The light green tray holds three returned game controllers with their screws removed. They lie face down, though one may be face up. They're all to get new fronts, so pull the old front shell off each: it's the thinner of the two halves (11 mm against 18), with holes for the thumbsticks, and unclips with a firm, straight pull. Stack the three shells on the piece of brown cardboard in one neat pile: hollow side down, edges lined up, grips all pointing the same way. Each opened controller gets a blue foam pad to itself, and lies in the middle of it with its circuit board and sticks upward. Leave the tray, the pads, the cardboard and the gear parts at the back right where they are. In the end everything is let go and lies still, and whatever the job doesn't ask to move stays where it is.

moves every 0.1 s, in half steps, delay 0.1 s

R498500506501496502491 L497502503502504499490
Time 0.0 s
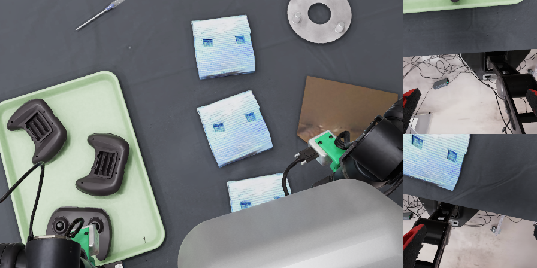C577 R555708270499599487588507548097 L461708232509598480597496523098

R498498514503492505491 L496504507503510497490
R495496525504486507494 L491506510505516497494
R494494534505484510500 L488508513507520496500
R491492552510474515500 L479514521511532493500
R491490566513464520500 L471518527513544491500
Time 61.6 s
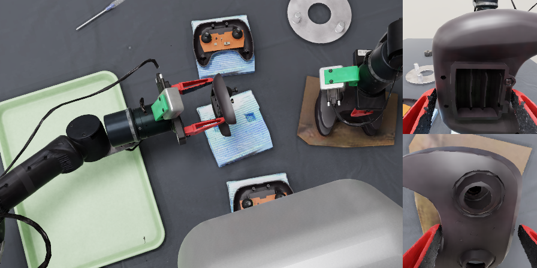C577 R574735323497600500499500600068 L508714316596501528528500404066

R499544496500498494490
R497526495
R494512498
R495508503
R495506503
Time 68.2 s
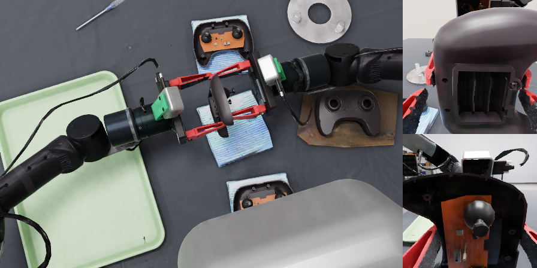C577 R505711315405490471471501596069 L508714316596500529529499404087

R507502504
R507502504
R505502504
R504502501 L485500495
L471500491
R504504501501500496490 L442500485
R502506501503498490490 L421500479
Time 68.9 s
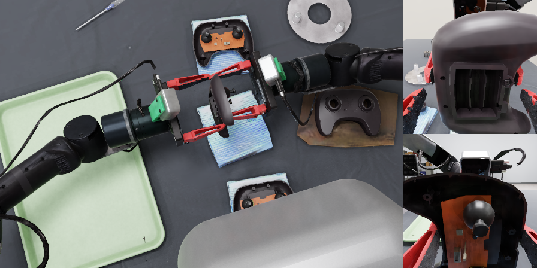C577 R506711315405490471471501596069 L505714314596499527527499404087

R502512501508498479490 L397500476
R502514501513500470490 L381498473
R506516502518500460490 L387498475
R510518503520498454490 L397498480
R508516507524498453490 L424498488
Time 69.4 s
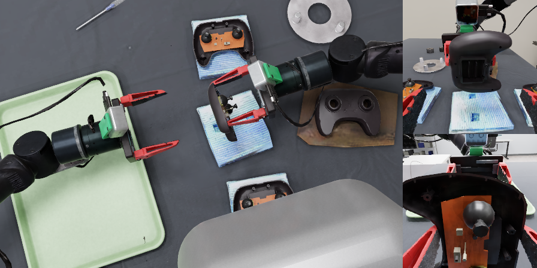C577 R506717313407518469469503595069 L484713307596499527527499404087

R506516508525498451490 L443498494
R505514506527498452490 L469496499
R501514502526496454490 L487496502
R498514499524494453490 L495496503
R493514496522492452490 L495496503
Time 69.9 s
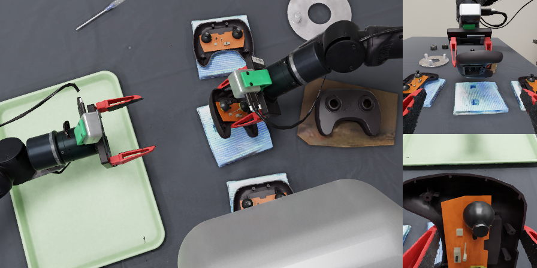C577 R511726315430567477470502595069 L476713305596500528528499404087

R489514495522492452490 L494498505
R487516494520492454490 L494498505
R486520490520492454490 L495498503
R484524489521494452490 L498498501
R484532489518494453490
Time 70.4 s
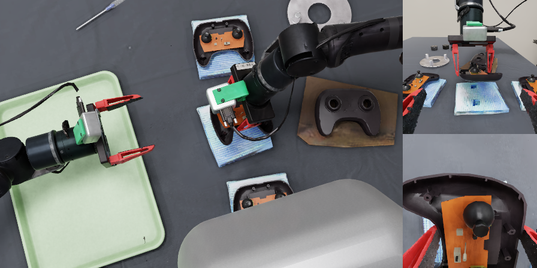C577 R515733315469594489468500595069 L475713305596500528528500404087

R481538488517492457490
R481546486511494470490
R480552482505496483490
R486540485500498492490
R491524489
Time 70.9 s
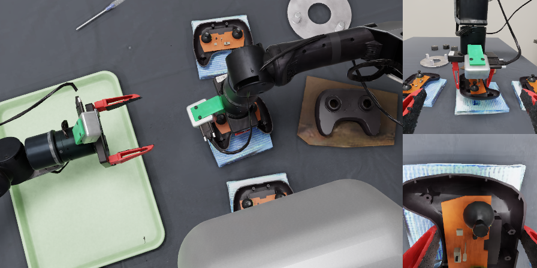C577 R514743314493600498466500594069 L475713305596500528528500404087

R492514493
R494508498
R494506498
R492504498
R492504498501500502521
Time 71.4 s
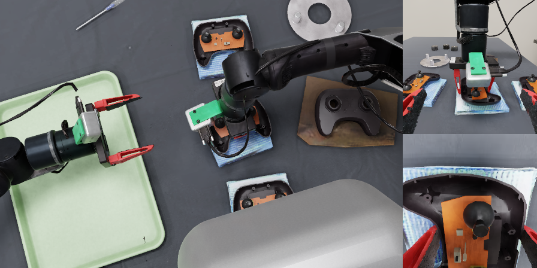C577 R514744314494600497465500594069 L475713305596500528528500404087

R492502498501500502521
R492502498499498502517
R494502498
R495502496
R495502496
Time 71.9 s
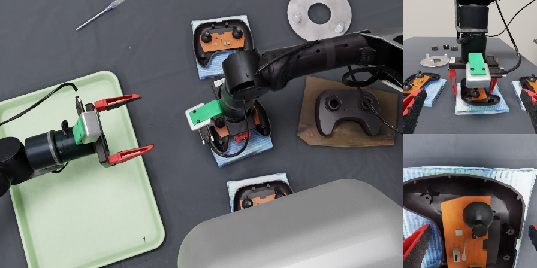C577 R513744314493600498465500594088 L475713305596500528528500404087

R497500497
hold
hold
hold
R500480500
R502460501
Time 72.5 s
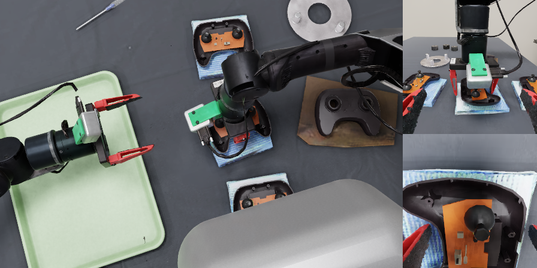C577 R513744314493600497465500594088 L475713305596500528528500404087

R505428504
R509404511
R511410518
R511428520
R511460514
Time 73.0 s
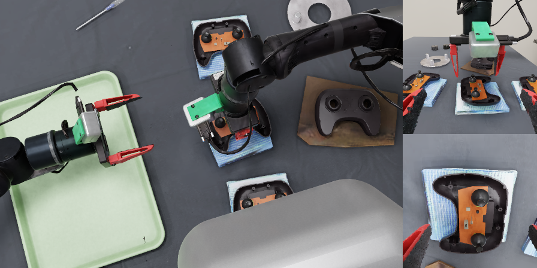C577 R513727313492600497464500593088 L475713305596500528528500404087

R508484509
R507496504
R508498502
R508498502
R508500502
R506500502
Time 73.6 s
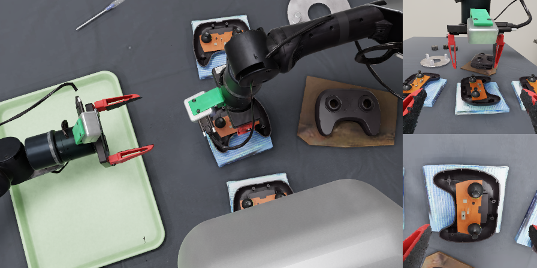C577 R513725314492600498464499593088 L475713305596500528528500404087

hold
hold
hold
hold
hold
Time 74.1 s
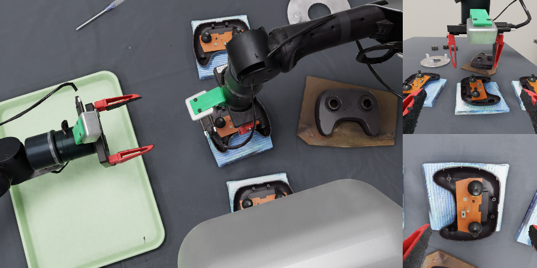C577 R514725314493600498464500593088 L475713305596500528528500404087

hold
hold
hold
hold
hold
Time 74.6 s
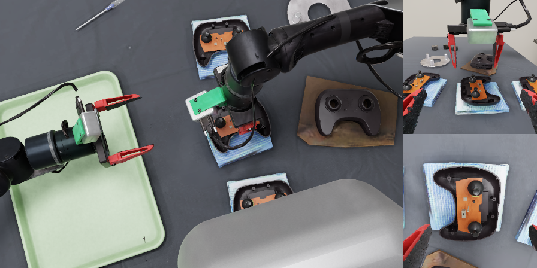C577 R514725314493600498464500593088 L475713305596500528528500404087

hold
hold
hold
hold
hold
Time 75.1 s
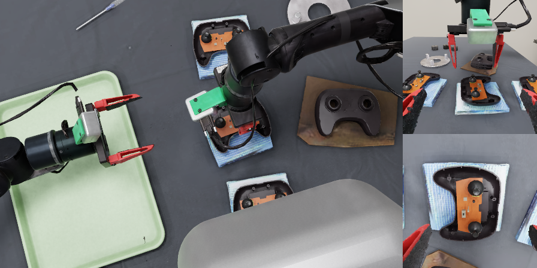C577 R514725314493600498464500593088 L475713305596500528528500404087

done
